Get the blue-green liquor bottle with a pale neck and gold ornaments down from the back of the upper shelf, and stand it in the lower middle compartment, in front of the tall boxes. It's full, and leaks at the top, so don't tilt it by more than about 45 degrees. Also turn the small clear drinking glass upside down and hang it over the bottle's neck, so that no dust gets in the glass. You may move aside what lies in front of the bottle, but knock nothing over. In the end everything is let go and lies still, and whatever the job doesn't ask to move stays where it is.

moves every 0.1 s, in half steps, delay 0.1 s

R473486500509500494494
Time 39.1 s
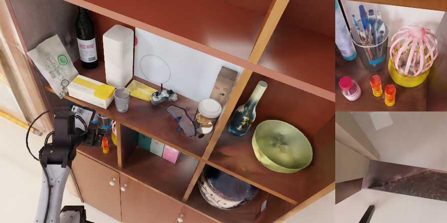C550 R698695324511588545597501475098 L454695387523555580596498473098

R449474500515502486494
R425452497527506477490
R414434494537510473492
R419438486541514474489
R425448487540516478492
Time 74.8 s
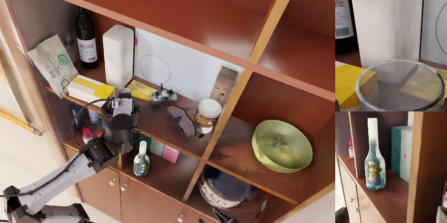C550 R562714318442501582582499558064 L480659395485501599599504515074

L506482525504508493495
L503478514504506493495
L499478506504506493490
L497478505504504493490
L497478505504502493490
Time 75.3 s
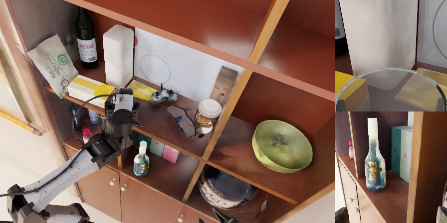C550 R562714318442501582582499558064 L481660399487502599599504513063

L497480503504502493490
L495478503504502493490
L495480503504502493490
L495480503504502493495
L495478503504500493495
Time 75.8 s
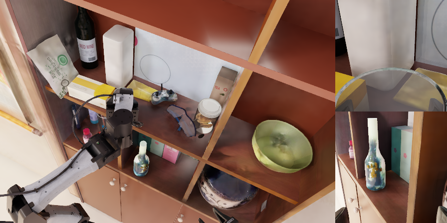C550 R562714318442501582582499558064 L482660399488502599599504512055

L500468500502500501495
L507458494500500510505
L508448484499500521500
L506442472498500527500
L499450469498500527500
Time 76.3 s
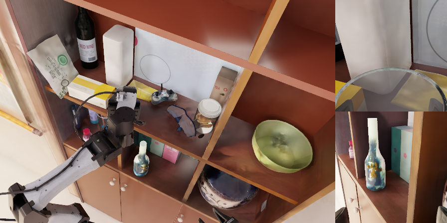C550 R562714318442501582582499558064 L483657398489503599599512511055

L494458475501498520500
L491468480500498518500
L491470481501498514500
L489470486503498505500
L487470489
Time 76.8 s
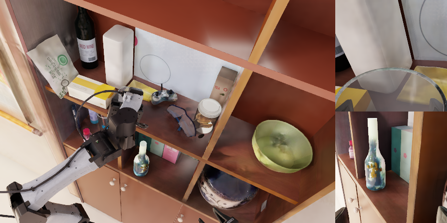C550 R562714318442501582582499558064 L484654395489504599596527509055

L487470491
L487470491
L489470490503498495500
L490472492503500495500
L490472492505500495500
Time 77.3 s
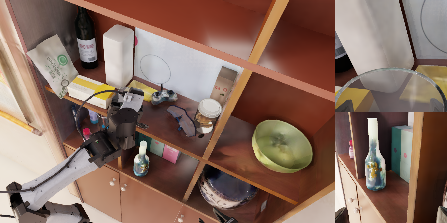C550 R562714318442501582582499558064 L484654394489504599595529510055

L490474494505500495500
L490476494505500495500
L492476494505500495500
L492476494504500493500
L490476494504500493500
L490476494504500493500
L492476494504500493500
L492476494504500493500
L490476494504500493500
L490476494504500493500
L492476494504500493500
L492476494504500493500
L492476494504500493500
L490476494504500493500
L490476494504500493500
L492476494505500495500
L492476494505500495500
L492478494505500495500
L490480484501500504500
L490482474499500515500
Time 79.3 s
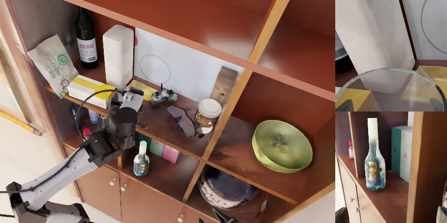C550 R562714318442501582582499558064 L484653394489504599595530509055

L487484462498500527500
L481484455497500538500
L476492452494500545500
L475500455493498549500
L475506457494498551500
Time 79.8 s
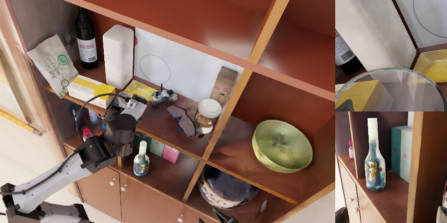C550 R562714318442501582582499558064 L483653386491505599587549505055

L478512458492498553500
L479522462493498555500
L481526463492498553500
L480530466493496555500
L480530468495496555500
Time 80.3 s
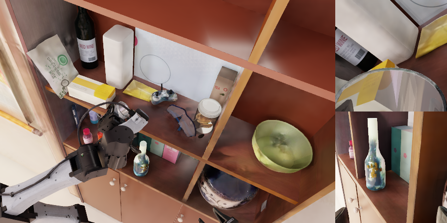C550 R562714318442501582582499558064 L481655378492507599566575500055

L478530468495496555500
L478532470495498555500
L481532472496498552500
L482534476498498552500
L485536479499498549500
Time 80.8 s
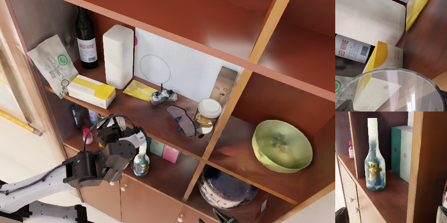C550 R562714318442501582582499558064 L479662371492509599535593494055

L485536481500498551500
L486538483500498553500
L487538487500496553500
L489540490498496554500
L494538491500496551500
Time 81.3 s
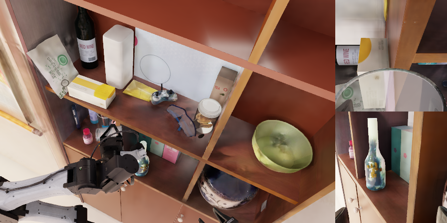C550 R562714318442501582582499558064 L477670367492509599500600491055

L501538494500498545500
L505540497500498545500
L506544501500498551500
L508542500500496553500
L509540502499496556500
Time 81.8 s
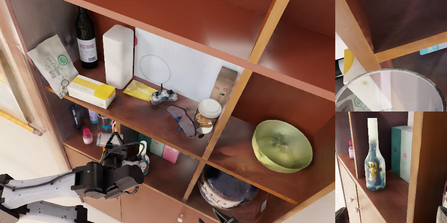C550 R562714318442501582582499558064 L478679366491509599470595489055

L511540504498496554500
L514538505500496551500
L514538505500496551500
L512534507498496554500
L513534509498494554500
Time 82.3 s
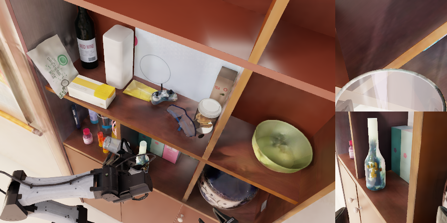C550 R562714318442501582582499558064 L483688367488510599439577485055

L513532511498494554500
L515532513498494554500
L514528515498494554500
L512528518498492554500
L514522523499490556500
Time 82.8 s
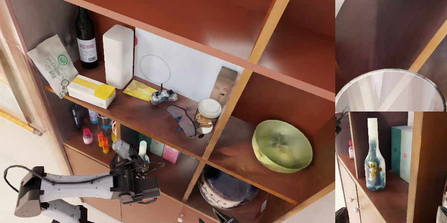C550 R562714318442501582582499558064 L489696369485511598417552481055

L517516529499490556500
L526498539498486552500
L532478550498484550500
L535468553500484541500
L526470547500486535500
